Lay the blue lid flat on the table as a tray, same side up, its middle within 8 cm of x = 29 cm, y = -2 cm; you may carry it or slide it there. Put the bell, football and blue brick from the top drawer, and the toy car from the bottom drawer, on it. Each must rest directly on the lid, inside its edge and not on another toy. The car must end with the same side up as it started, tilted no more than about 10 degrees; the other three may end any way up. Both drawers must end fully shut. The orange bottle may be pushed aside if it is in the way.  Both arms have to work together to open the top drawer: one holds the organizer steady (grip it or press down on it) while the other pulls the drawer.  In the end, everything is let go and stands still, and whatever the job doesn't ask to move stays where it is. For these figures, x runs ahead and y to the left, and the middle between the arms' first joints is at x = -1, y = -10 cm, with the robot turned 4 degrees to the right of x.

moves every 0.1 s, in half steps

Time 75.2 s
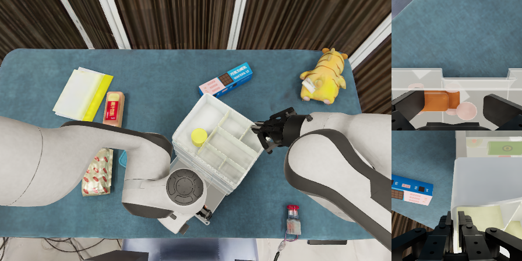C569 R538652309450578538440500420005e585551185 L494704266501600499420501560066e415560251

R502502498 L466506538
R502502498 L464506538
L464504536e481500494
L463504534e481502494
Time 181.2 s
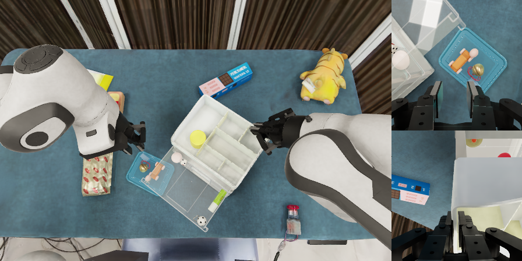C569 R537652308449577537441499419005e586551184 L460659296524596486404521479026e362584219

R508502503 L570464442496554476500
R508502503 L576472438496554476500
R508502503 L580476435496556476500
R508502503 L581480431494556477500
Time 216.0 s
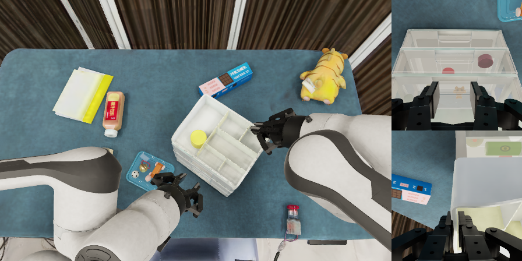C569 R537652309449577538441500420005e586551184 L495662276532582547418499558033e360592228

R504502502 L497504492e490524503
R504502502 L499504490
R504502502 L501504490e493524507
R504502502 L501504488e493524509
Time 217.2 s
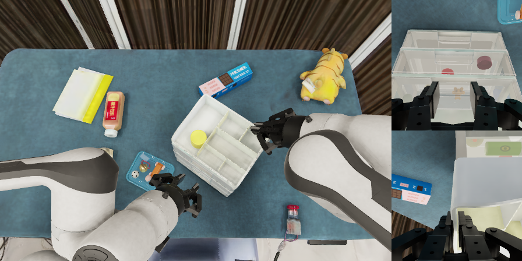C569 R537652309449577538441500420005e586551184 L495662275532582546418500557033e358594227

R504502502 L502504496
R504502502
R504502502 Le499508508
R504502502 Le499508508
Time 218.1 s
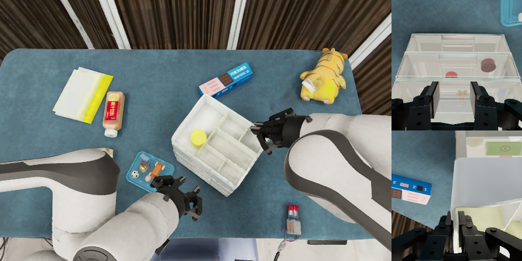C569 R537652309449577538441500420005e586551184 L495663274533583545419500559033e359594227

R504502502 L497498508e499510508
R504502502 L499496508e497512508
R504502502 L501494508e495516507
R504502502 L501494508e495518509
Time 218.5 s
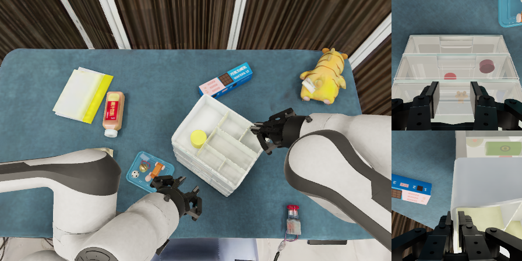C569 R537652309449577538441500420005e586551184 L495663274532583546419499559033e359593227

R504502502 L501494508e495518509
R504502502 L501494508e495518509
R504502502498504500525 L487490513491496509500e506490503
R504502502498504500525 L474488517480496520500e513482513
R504502502498504500525 L460484524473496531500
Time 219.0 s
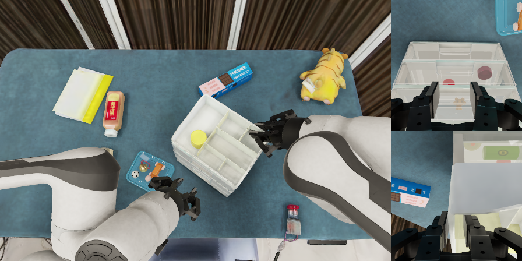C569 R538654307450578537441499420023e585551185 L492663273527587540418499558033e360592227

R505492508500504500513 L457480535470498537500
R509464511 L459482534468498540500
R515446507506502503500 L461484532466500542500
R520434498506500503500 L477488527477500531500
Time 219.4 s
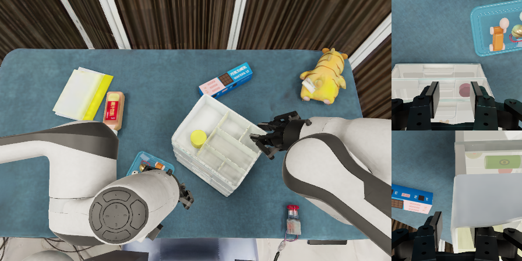C569 R540655307452580537439500421030e584551184 L486661276510596526418494557033e363589231

R517426490505498506500 L488490523488502519500
R514412484505498506500 L496494517495502511500
R510404485505498508500 L495498509497502508500
R508404485505498508500 L493496507496500504500e503504512
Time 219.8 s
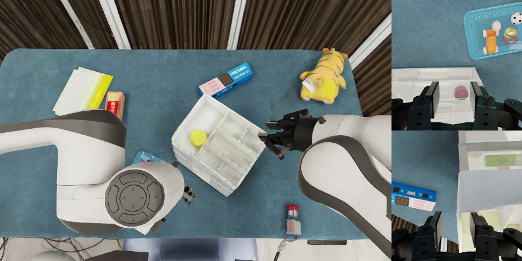C569 R544648306452580537438500421030e583552177 L485661277505597523419491557033e366585234

R503422490505496506500 L495494509e501508512
R501430490505496506500 L497494508
R499438492504496504500 L501494506
R499440492
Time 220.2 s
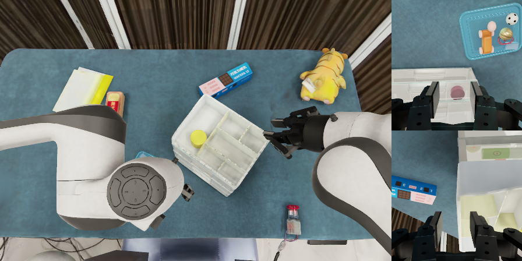C569 R545642305451579537439499421030e583554172 L484660279503597523419490557033e366585235

R499442492
R501442492 L502502496
R501444492 L502502496
R501444492 L500502496
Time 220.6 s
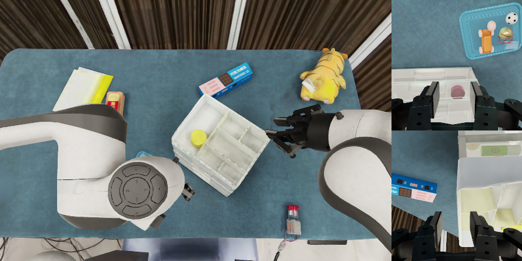C569 R546639304451579537439499421030e582554169 L485660279503597522419489558033e367585236

R499446490 L500502496
R499452492e496514466 L500502496
R497456492e497512470 Le493516509
R497462494 Le495516509
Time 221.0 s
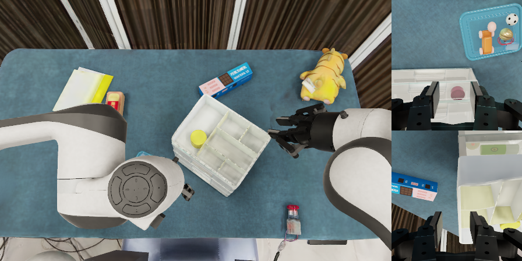C569 R546637304452579537439500421030e582555168 L484660278503598522419490557033e366585236

R493462495
R493464495504498504500
R493464495504498504500
R494466497504498504500
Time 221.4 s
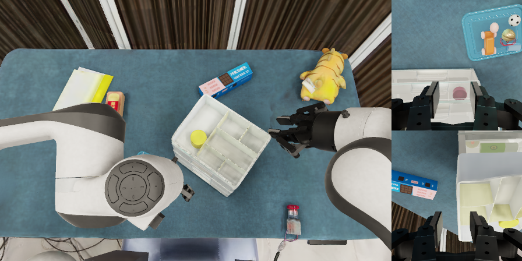C569 R546636304452579537439500421030e581555167 L485660278504598521419491558033e366587236

R496474496
R498486498
L500502504
R500506500 L501502506
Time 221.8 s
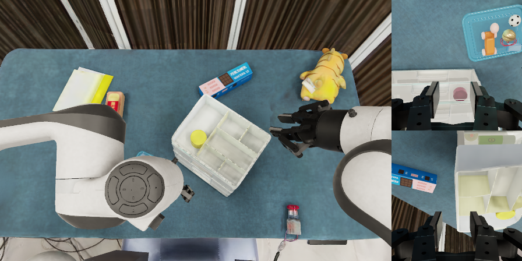C569 R545632303450577539440501420030e582557164 L485660278504598521419491558033e365588236

R500508500 L500500504
R500508500
R500508500
R500508500
R500508500
R500508502
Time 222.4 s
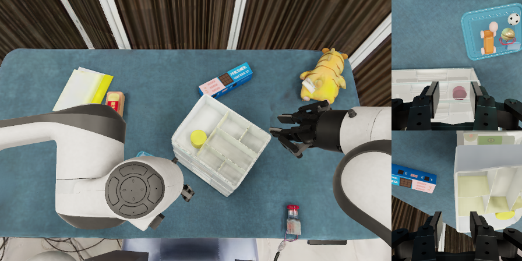C569 R545632303450577538440500420030e582557164 L485660278504598522419491558033e365588236

R500508502
R500506502
R502504504
R502502504
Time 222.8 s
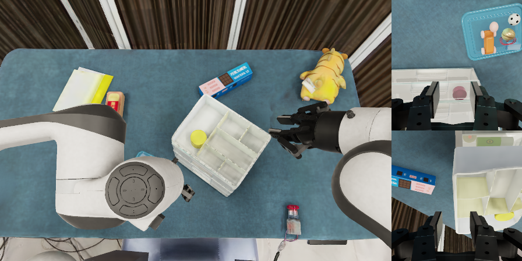C569 R545633303450578538440500420030e582557164 L485660278504598522419491558033e366588237

R502502504
R502500504
R502500504
R502498504
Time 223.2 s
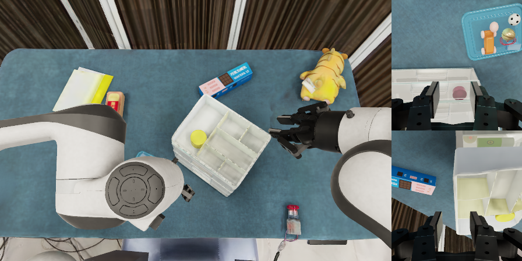C569 R545633303450578538439500420030e582556164 L485660278504598522419491558033e366588237

hold
hold
hold
hold
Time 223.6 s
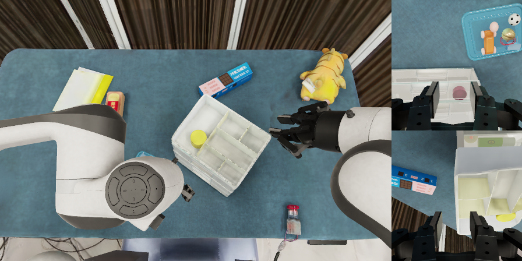C569 R545633303450578538439500421030e582556165 L485660278504598522419491558033e366588237

hold
hold
hold
hold
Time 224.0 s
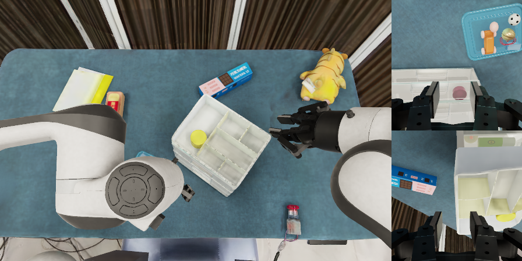C569 R545633303450578538439500421030e582556165 L485660278504598522419491558033e366588237

hold
hold
hold
hold
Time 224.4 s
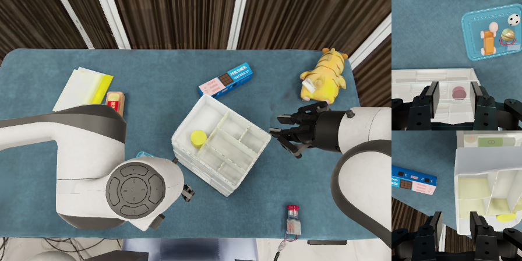C569 R545633303450578538439500421030e582556165 L485660278504598522419491558033e366587237

done
